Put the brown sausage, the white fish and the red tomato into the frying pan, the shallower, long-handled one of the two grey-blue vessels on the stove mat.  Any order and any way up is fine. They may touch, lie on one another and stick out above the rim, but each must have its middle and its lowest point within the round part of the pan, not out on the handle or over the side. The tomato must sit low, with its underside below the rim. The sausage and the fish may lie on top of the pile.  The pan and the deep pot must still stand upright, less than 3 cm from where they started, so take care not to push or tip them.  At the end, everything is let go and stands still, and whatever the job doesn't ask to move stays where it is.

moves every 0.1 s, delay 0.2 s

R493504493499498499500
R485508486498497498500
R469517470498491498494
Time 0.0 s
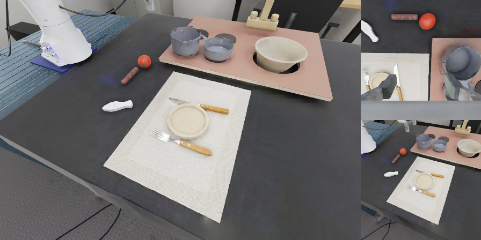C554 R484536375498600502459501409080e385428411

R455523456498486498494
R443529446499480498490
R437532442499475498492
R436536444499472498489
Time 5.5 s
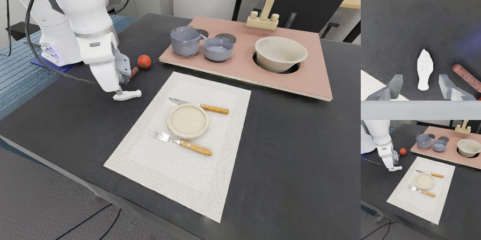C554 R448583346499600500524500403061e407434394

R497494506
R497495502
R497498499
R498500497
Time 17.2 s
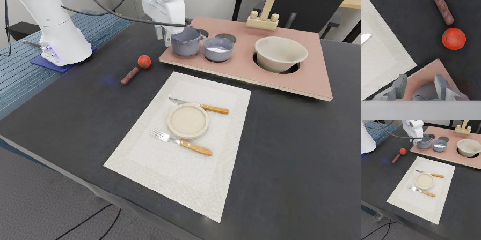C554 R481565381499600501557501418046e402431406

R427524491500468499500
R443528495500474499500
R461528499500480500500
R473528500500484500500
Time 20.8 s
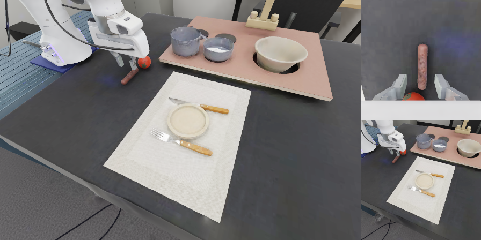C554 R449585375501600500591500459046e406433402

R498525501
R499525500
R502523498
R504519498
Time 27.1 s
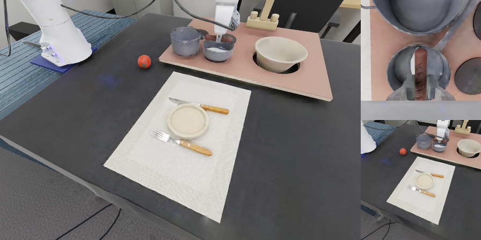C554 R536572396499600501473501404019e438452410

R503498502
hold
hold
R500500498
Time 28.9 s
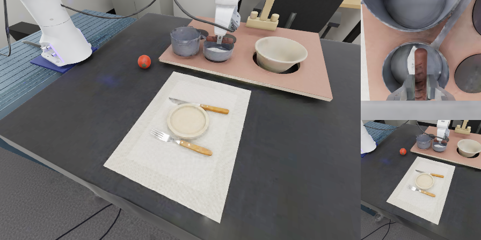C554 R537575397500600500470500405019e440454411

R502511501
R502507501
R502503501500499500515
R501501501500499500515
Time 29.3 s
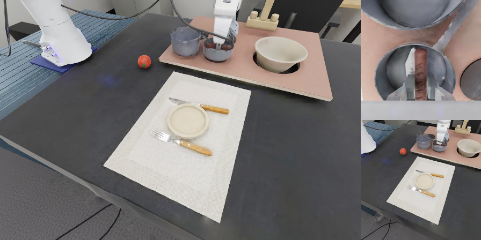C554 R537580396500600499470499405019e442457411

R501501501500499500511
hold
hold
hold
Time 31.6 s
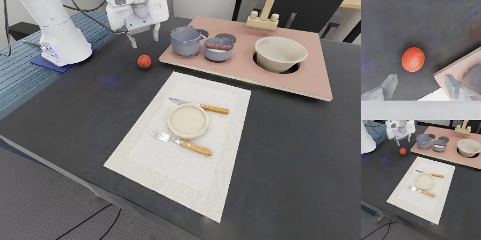C554 R464573393500600501414500449079e396429408

R489517500
R490515500
R491512502
R492508503
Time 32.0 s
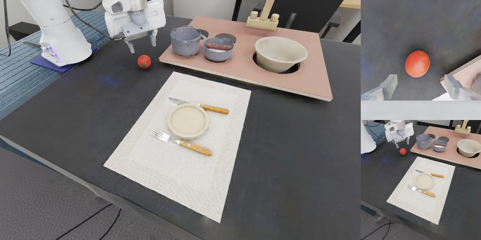C554 R462578393500600499413500450079e400430408

R493505504
R494503504501497500500
R494502504501497500500
R494501505501497500500
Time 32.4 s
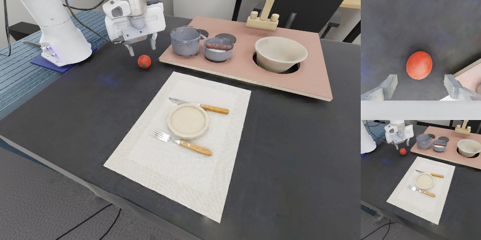C554 R462580392500600499413500452079e402431408

R494501505500496501500
R494501505500496501500
R494501505500496501500
R494501504500496501500
R494501504500496501500
R494501504500497501500
R494501504500497501500
R494501504500496501500
R494508504500496501500
R494515504500496501500
R494525504500496501500
R494533504500496501500
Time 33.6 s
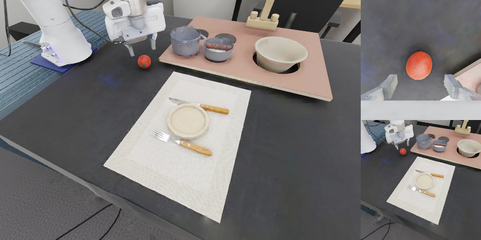C554 R462580392500600500412500452079e405432409

R494533502500496501500
R495531500500496501500
R497524499500497501500
R497518499501497501500
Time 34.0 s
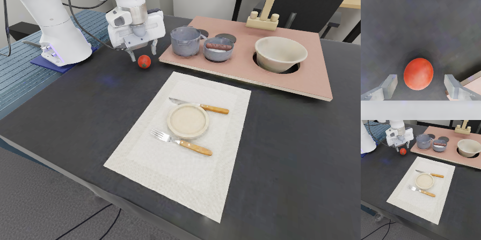C554 R461587394501600499413500451079e412434409

R498512499501497501500
R497508500501497500500
R497504500501497500500
R496502501501497500500
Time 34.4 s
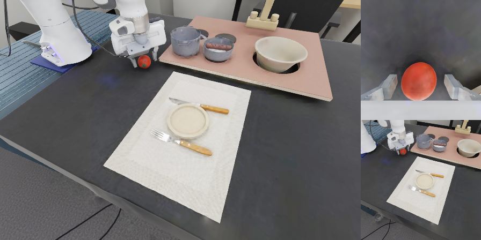C554 R461593393500600499412499452079e420438408

R496501501501496500500
R496500502500496500500
R496500502500496500500
R495500502500497500500
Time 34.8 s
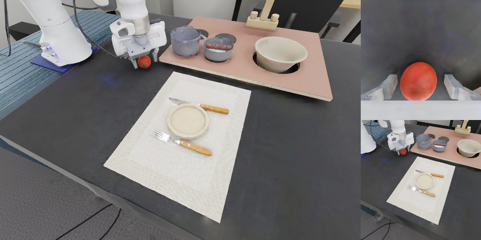C554 R462594393500600500413500452079e421439407

R495500502500497500500
R495500502500497500500
R495500502500497500500
R495500502500497500500
R495500502500497500500
R495500502
R495500502
R496500502
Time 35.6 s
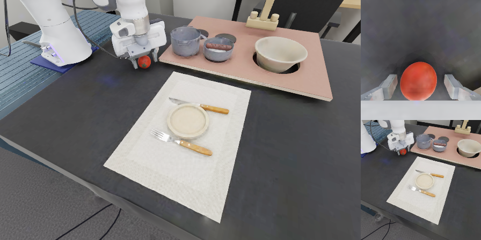C554 R462594393500600499413500450079e421439407

R496500502
R496500502
R496500502501499500460
R496499502501499500460
R496499500501500500460
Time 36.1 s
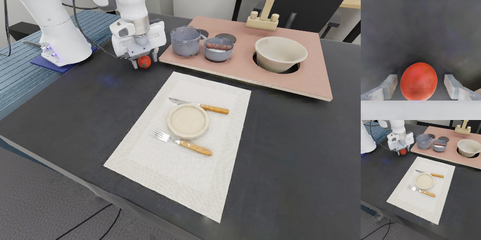C554 R461594393500600499414500449071e421439407

R496499499500500500460
R496499499500500501460
R496499499500500501460
R496499499500500501460
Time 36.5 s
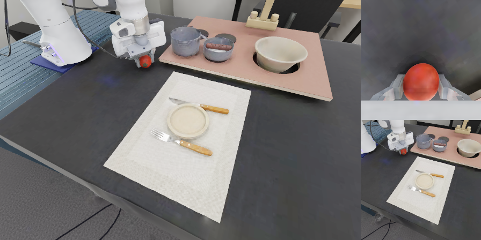C554 R461594394500600500414500449051e421439407

R497488499
R497476499
R500451500501502500490
R504427503501503500490
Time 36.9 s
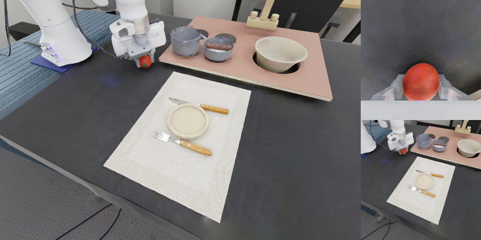C554 R461594393499600499414499449051e418437408

R519412507502510499490
R531405509503516498490
R551418506503522498490
R569435500501525498490
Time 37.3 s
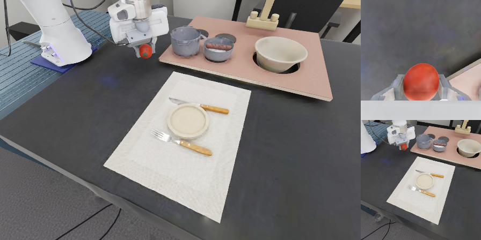C554 R467575393498600499411498455051e403431409

R583460496499527500490
R592481496498529503490
R598499496498529504490
R602510495498530505490
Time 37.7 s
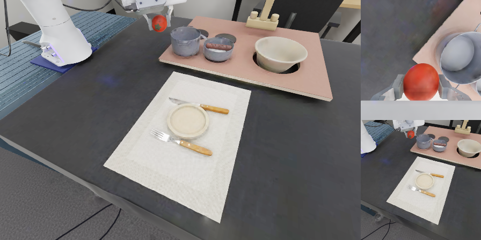C554 R487556393504600502402504478051e396430408

R600518494498527505490
R595521494498524505490
R580521494498519504490
R566520494499516504490
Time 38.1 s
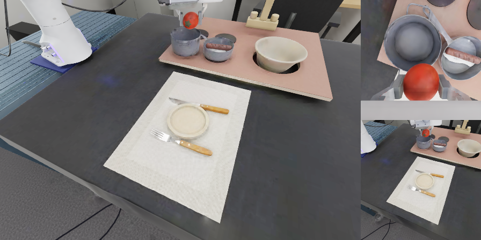C554 R514558392503600501400503505051e417437413

R548518495499512503490
R535515495500509503490
R524512495500507502490
R516510495500505502490
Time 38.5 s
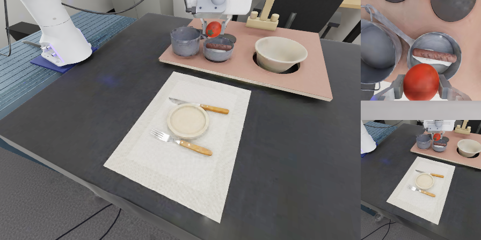C554 R529565392501600500401501514050e431446416

R510507494500505502490
R508505495501504501490
R506502495501504501490
R506499495501504501490
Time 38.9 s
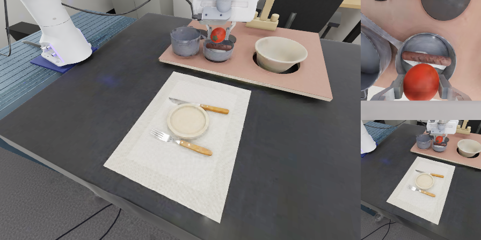C554 R533569392500600499401501516050e436450416

R506498495500504501490
R505497496500503501490
R505497496500503501490
R505497496500503501490
R505497495500503501490
R505497495500504501490
R504497495500504501490
R504497495500504501490
R504497495500504501490
R504497495500504501490
R504497495500504501490
R504498496
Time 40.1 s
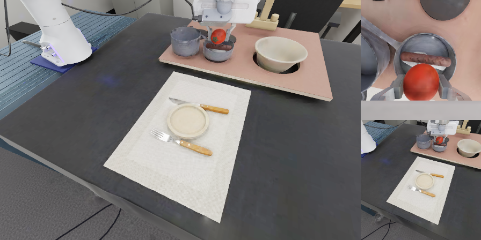C554 R534570392500600500402500517050e437451416

R503499497
R502500498
hold
hold
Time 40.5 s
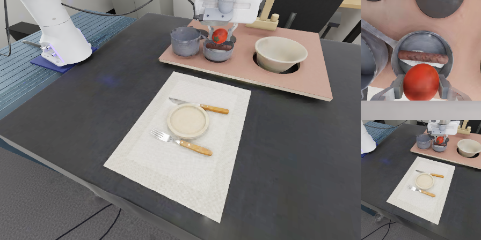C554 R535569391500600500402500520050e437451416

hold
hold
hold
hold
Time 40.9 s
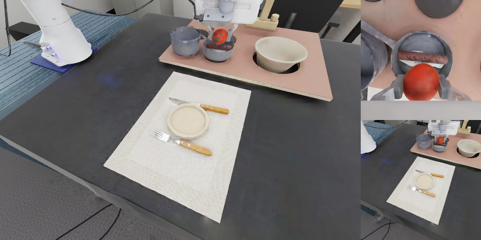C554 R535569391500600500402500520050e438452415

R501506499
R502512499
R502516499
R503517499
R503514499
R504511499
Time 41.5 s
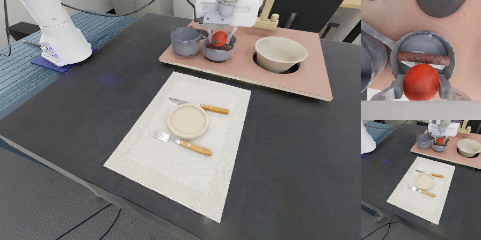C554 R534573391498600500402498520050e439453415

R504506500500499498518
R504503500500499498518
R503501500500500497513
R503500500
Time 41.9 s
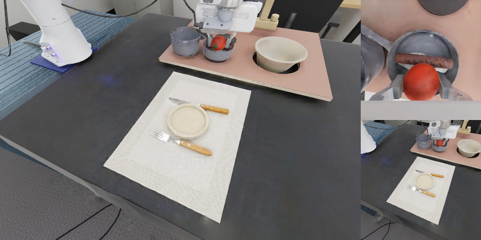C554 R535575391497600500402497520059e441455415

R502500500
hold
R501491500
R501481500
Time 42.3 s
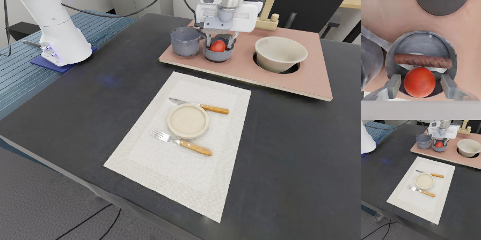C554 R535575391498600500402498520066e440454415

R499460500
R496440500
R486429500
R477425502
R472439504
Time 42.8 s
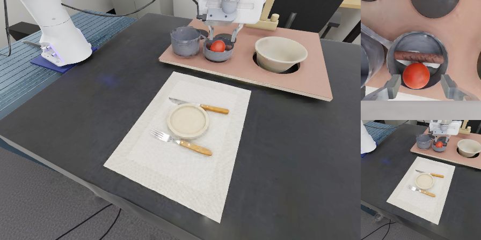C554 R537564390499600500402499520066e436450415

R469456506
R473477506
R479492505
R485500504
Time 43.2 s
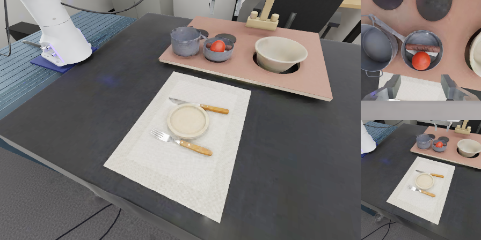C554 R533548390500600500402500520066e428443414

R488502503
R490501502
R492499502
R492499502
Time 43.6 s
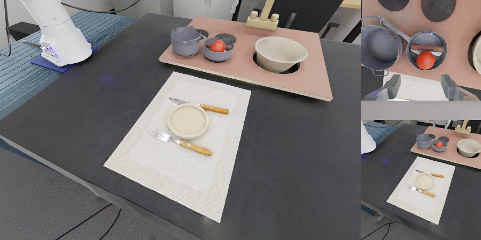C554 R531547391499600500402499520066e425441414

R492499502
R492499502
R492499502
R492499502
R493498502
R495498502
R497497501
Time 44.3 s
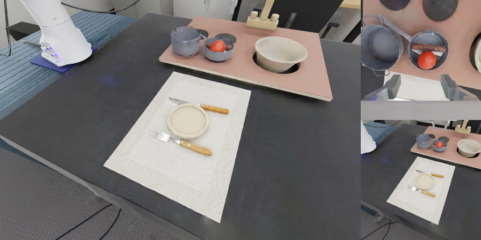C554 R530547391499600500402499520066e425441414

R498498500
hold
hold
hold
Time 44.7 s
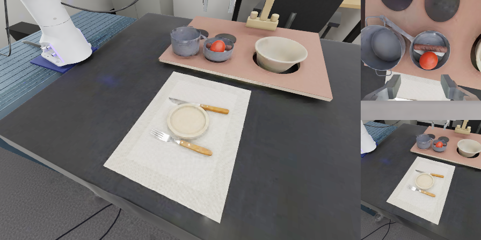C554 R529547391499600500402499520066e424441415

hold
hold
hold
hold
